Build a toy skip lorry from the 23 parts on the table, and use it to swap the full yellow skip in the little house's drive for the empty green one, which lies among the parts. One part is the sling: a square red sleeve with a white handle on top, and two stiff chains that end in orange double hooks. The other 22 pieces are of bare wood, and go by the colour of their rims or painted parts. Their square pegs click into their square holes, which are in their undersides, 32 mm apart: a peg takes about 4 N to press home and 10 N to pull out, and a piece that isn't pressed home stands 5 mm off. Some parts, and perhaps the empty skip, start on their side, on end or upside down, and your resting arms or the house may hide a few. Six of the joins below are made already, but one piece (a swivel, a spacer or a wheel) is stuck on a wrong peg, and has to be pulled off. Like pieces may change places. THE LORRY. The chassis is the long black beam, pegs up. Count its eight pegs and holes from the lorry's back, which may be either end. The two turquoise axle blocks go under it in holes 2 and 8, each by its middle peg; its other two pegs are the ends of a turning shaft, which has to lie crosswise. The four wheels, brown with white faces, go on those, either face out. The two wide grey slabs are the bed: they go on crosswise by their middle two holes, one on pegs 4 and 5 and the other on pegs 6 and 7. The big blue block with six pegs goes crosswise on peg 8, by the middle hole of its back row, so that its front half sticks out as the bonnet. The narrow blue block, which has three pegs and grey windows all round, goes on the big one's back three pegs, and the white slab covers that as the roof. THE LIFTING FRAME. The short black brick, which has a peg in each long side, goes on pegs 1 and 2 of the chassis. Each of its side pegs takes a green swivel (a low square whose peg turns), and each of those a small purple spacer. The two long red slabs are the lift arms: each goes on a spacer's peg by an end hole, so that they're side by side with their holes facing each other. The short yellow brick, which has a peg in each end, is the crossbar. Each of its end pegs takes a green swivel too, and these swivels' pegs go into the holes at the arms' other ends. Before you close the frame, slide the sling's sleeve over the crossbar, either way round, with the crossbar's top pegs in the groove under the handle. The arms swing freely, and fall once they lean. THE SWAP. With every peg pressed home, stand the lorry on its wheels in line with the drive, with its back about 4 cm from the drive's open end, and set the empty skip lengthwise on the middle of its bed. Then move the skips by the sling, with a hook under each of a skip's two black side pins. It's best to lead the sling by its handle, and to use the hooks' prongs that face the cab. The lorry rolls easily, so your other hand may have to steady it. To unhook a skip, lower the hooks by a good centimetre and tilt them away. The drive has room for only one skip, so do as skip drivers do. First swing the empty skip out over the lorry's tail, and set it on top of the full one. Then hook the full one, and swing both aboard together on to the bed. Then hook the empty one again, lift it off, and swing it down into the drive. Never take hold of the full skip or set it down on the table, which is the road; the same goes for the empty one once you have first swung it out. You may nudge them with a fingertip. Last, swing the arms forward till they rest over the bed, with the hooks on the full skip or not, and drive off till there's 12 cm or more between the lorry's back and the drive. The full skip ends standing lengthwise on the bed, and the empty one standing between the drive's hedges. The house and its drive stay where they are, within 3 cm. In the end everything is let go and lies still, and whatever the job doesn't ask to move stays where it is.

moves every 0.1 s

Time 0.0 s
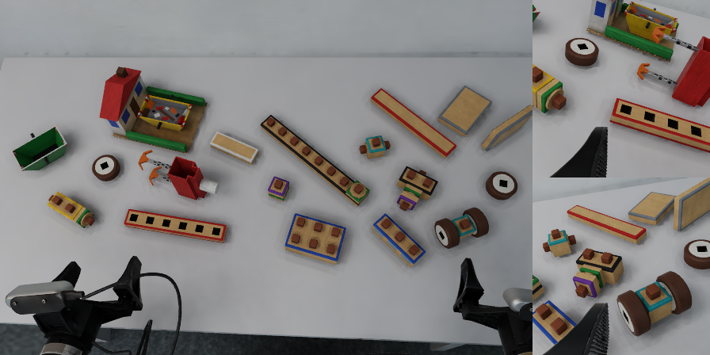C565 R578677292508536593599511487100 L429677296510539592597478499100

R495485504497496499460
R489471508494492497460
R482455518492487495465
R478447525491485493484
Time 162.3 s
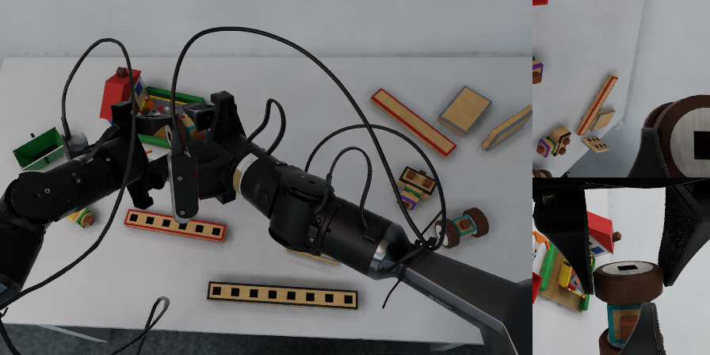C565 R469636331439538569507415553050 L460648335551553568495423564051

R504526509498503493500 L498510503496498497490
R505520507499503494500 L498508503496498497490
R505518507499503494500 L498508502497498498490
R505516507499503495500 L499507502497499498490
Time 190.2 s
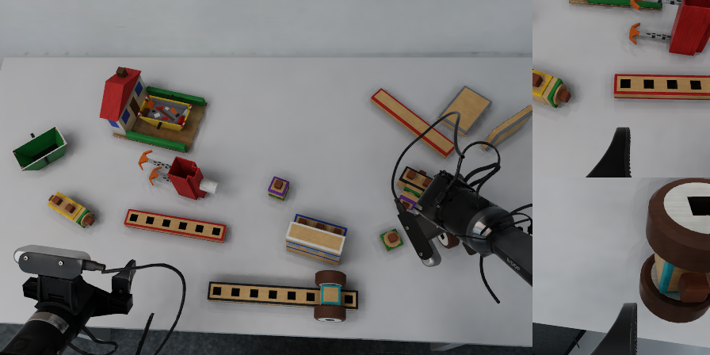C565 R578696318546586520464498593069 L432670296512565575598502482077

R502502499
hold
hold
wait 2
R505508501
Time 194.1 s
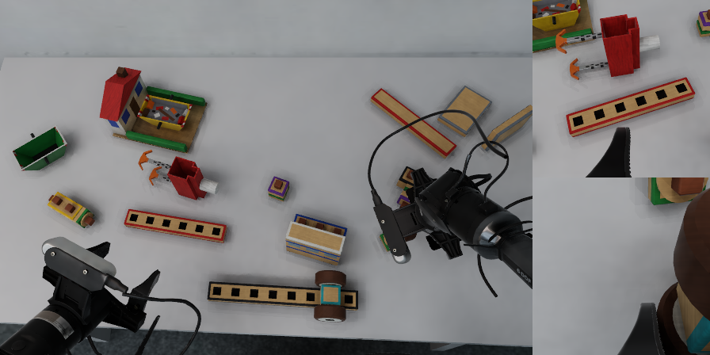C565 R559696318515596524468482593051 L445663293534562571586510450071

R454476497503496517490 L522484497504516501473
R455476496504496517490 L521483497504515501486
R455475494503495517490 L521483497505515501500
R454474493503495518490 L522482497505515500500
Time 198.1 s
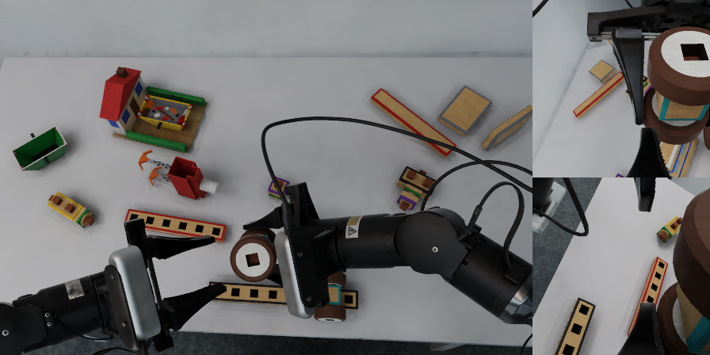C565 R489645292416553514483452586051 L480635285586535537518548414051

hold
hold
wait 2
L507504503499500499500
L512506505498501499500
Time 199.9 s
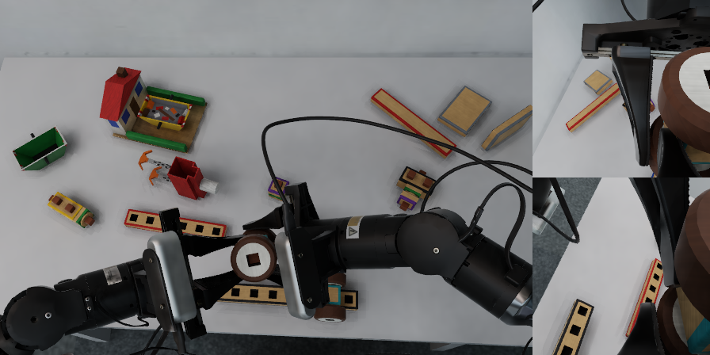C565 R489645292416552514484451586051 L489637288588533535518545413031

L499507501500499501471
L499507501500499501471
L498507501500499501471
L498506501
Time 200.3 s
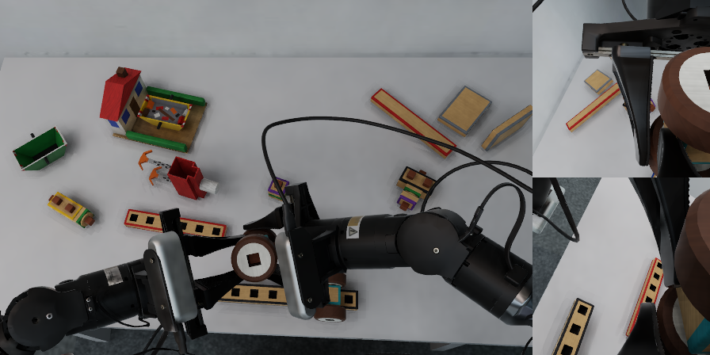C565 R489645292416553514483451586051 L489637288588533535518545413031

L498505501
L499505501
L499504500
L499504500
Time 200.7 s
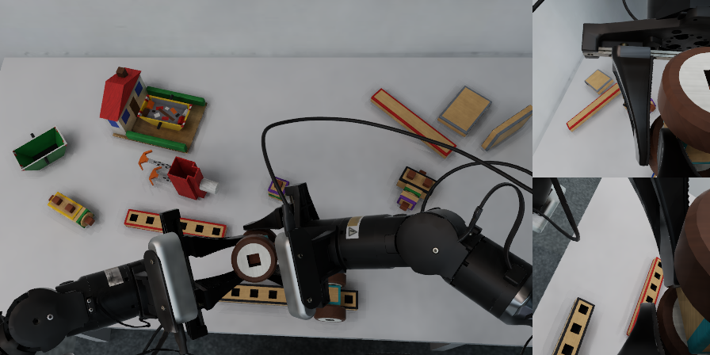C565 R489645292416553514483451586051 L489638288588533536518545413031

L499503500
L499503500
L499502500
L500502500
L500502500
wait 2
R500501500500500499490 L500499500
R500504501 L500496500501500499490
R500504501 L500496500
R500503501 L500496500
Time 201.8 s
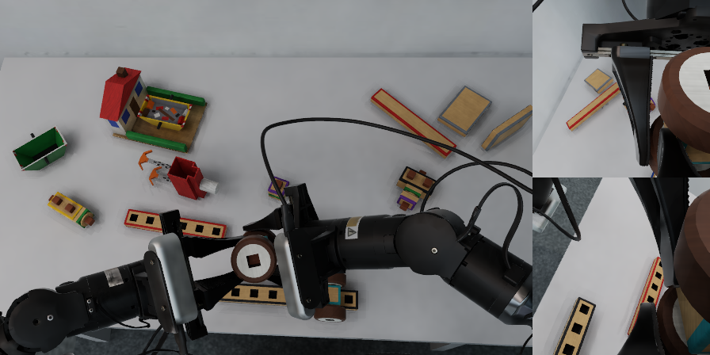C565 R489646291416553513483451586051 L489638288588533536518546413031

R500503501500500499528 L500496500
R500503501500500499528 L500496500
R500503501500500499522 L500495500
R501506500 L501488501502500497490
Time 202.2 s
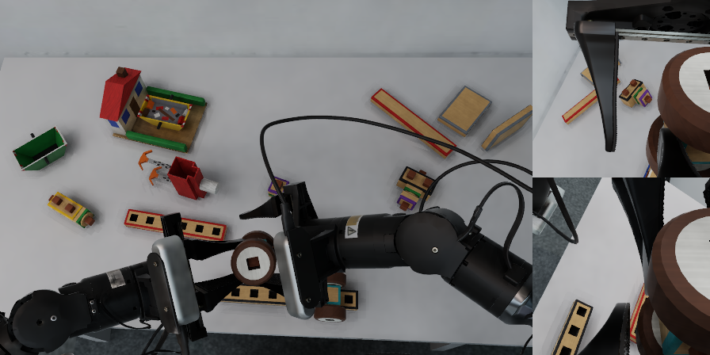C565 R488645292416552514483451585077 L488641288587535535517545412031

R501507500 L502487501502500497490
R501506500 L502487500502500497490
R501506500 L502489500501500497490
R508501500 L501493500
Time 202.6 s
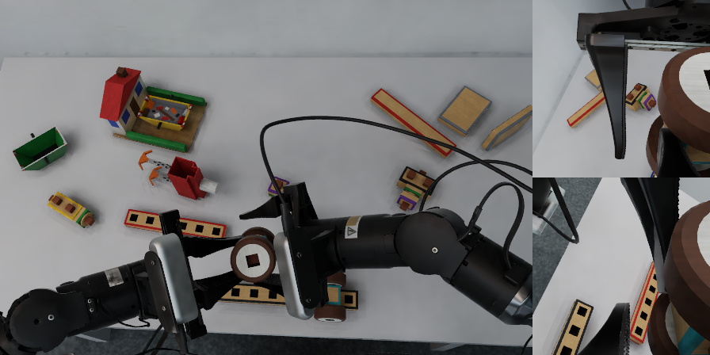C565 R489645291416552514483451585077 L488639288587533536518546413031

R515496499 L500496500
R523489497 L500497500
R529484496 L500498500
R533484495498500499500 L500500499501501501490
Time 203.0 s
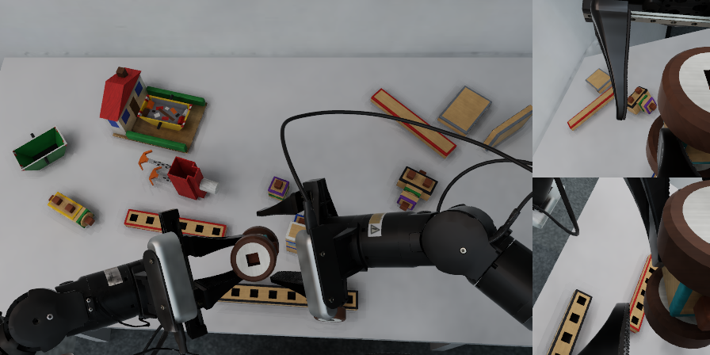C565 R495641291416552514483450585077 L488638288587532536519545413031

R533483495497501499500 L500502498
R534488496496507499500 L502510492503506508490
R535493498495512498500 L503519486506510514490
R536500500493516498500 L502526482507513518490
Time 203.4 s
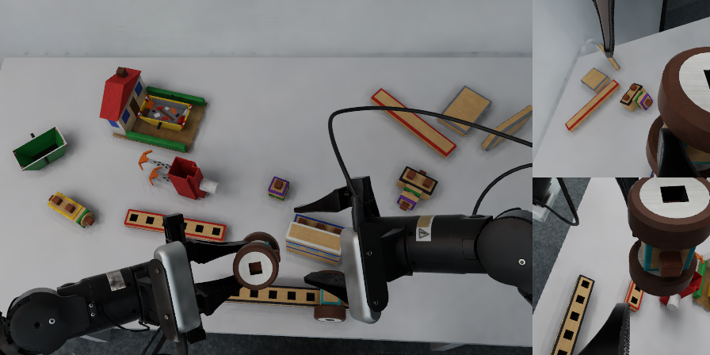C565 R506636290418553520491452587077 L489640286587537533510551415031

R536506501492518498500 L501531481507515520490
R535508500492519499500 L498533482507515521490
R534507500492520499500 L496533484508514521490
R534507500492521500500 L493532486508514521490
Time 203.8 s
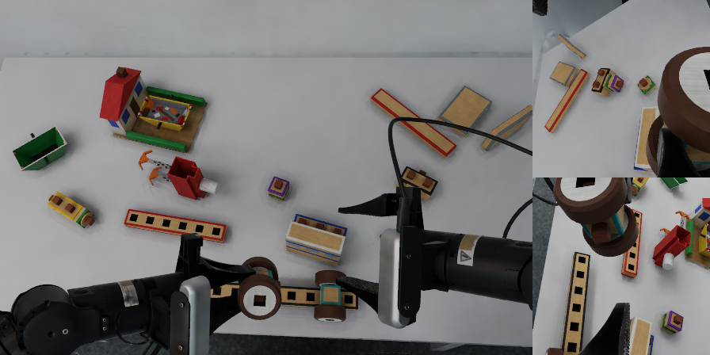C565 R517637289423555533509459591077 L488649280582552524485559421031

R535508501493521501500 L491531488508513521490
R534509502493521501500 L489530491508513522490
R533510502493522502500 L488530493509513522490
R532512502493522502500 L487531496509512522490
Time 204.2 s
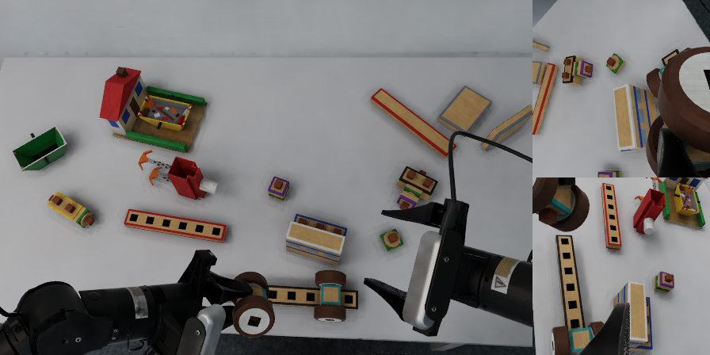C565 R528639289431556547531465588077 L485657277572567519461562431031

R533514503493522502500 L486532498509511522490
R532514505494523503500 L485531501509511522490
R531517506493523503500 L483531503510510523490
R530519506493523504500 L483531505510510523490
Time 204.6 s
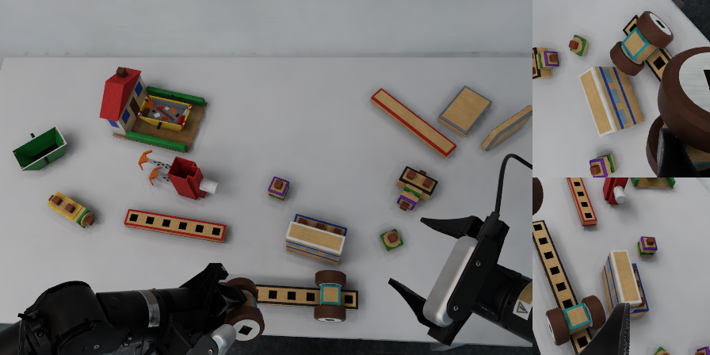C565 R538644289442557558553472580077 L481666277558579520440558445031

R530519507494523504500 L482531506510510523490
R529519508494523504500 L482531508510510523490
R529520508494523504500 L482531508510511523490
R528521508495523504500 L481532509510511523490
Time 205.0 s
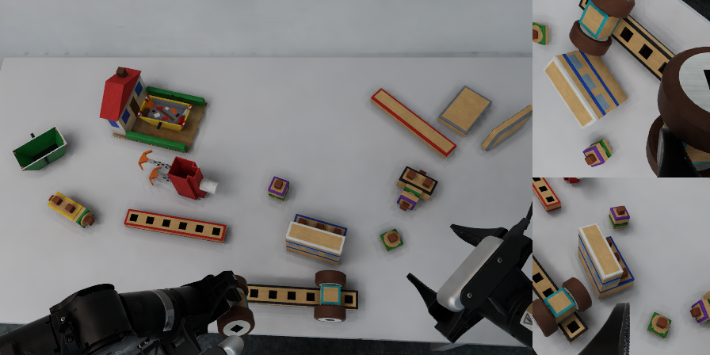C565 R547651290455560566572480567077 L478673280543587525423550460031

R527521508495522504500 L480532509509511524490
R527521507495522504500 L480530509510511524490
R528521507496522504500 L480528510510511524490
R527521506497522505500 L481526511511512523490
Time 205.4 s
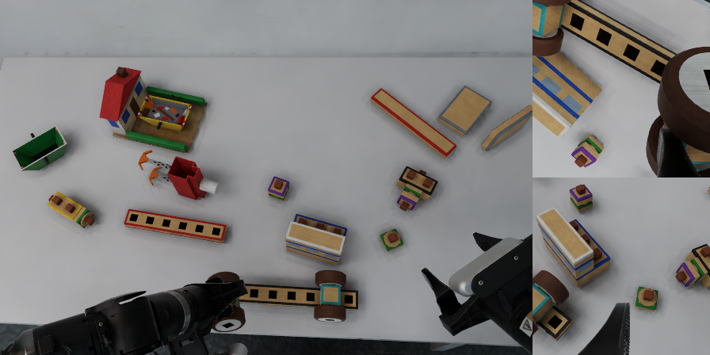C565 R555659291468562571586488550077 L474681283527591530409535475031

R527521505497521505500 L482524512511513523490
R526520504497521504500 L483521513512513522490
R525519503498520504500 L484519513512513521490
R518513502499514503500 L486515509509509516490
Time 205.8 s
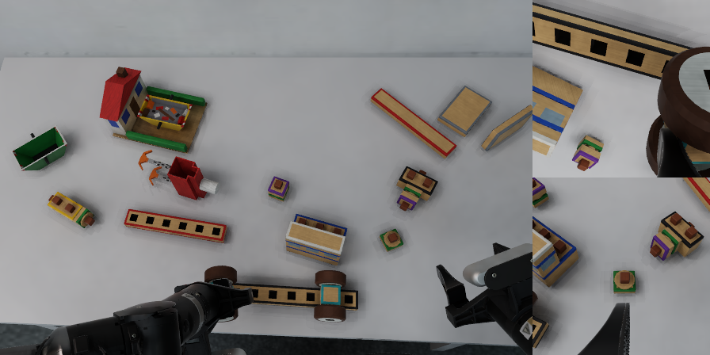C565 R562666292480564574595494531077 L472686287515591539402519492031

R516511502500513502500 L487512509508509515490
R515510501500512502500 L489511508508508514490
R515510501500512502500 L488510508507508514490
R513508501500510502500 L488509507506506512490
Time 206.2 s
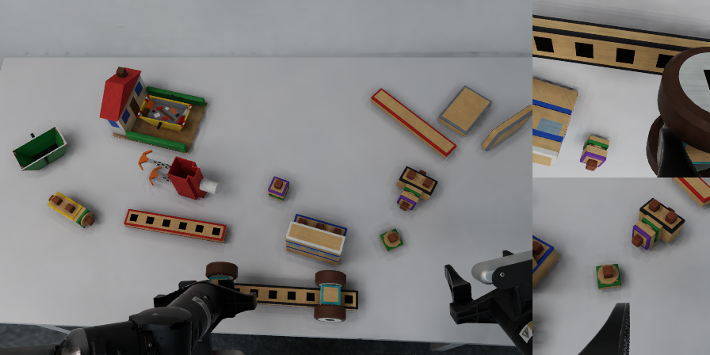C565 R566670292487564575598497520077 L472688289511589545401511502031

R509504502500507501500 L489511505505505510490
R507502502501505501500 L489513504504504509490
R506501501501504500500 L490514503503503508490
R506502501501504500500 L491514503502503506490
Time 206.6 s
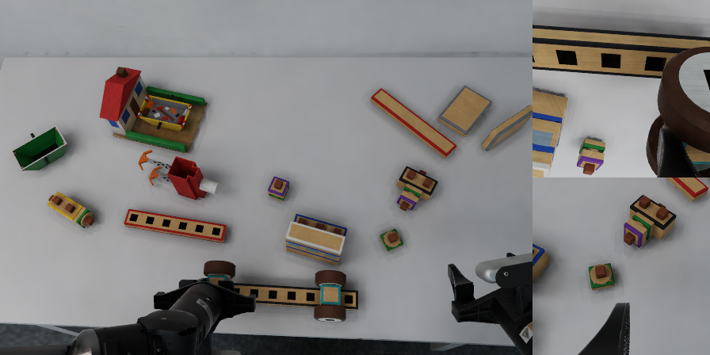C565 R567671292489564576599498516077 L471690290507588548400505505031

R506502501501504500500 L492514503502503506490
R505502501501504500500 L493512503502502505490
R504500501501503500500 L493509502502502505490
R504500501 L492507502502501504490
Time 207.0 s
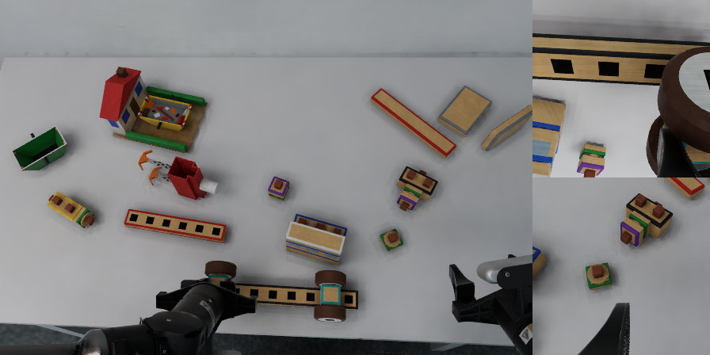C565 R568671292490564576599499514077 L471692290506587549400504506031

R504499502 L492506501501501504490
R504499502 L492506501501502504490
R502500501 L492505501501502505490
R501500501 L494504501501501504490
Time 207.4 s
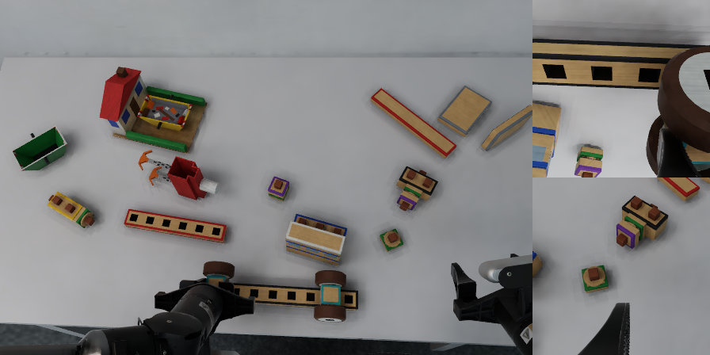C565 R569671292491563577599498513077 L470693290505587549400502507031

L496502501
L498501500
hold
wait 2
L497503501499500502490
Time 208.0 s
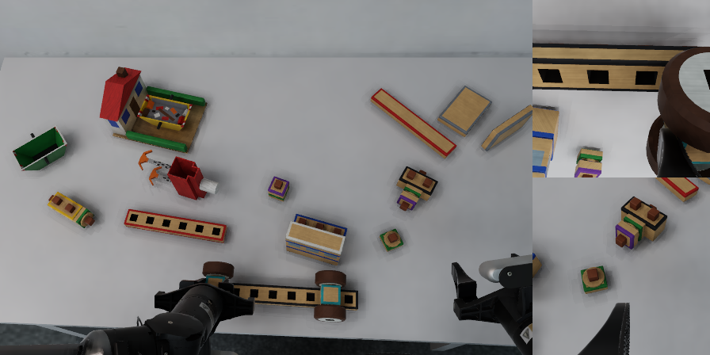C565 R569671292491563577599498512077 L470694290505587549400501508031

L496505502498499503490
L496505502498499503490
L498503501
hold
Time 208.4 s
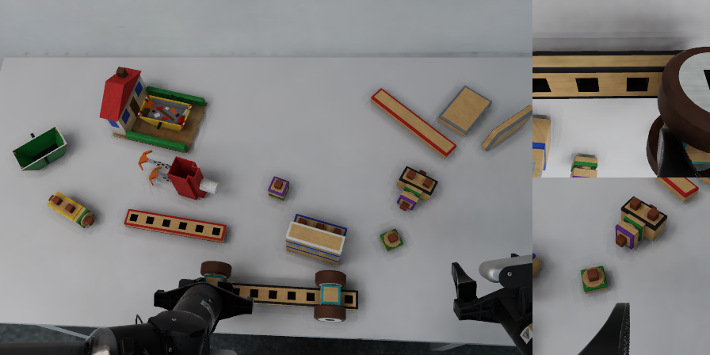C565 R569671292491563577599498512077 L469695291502587549400497509031

hold
hold
hold
hold
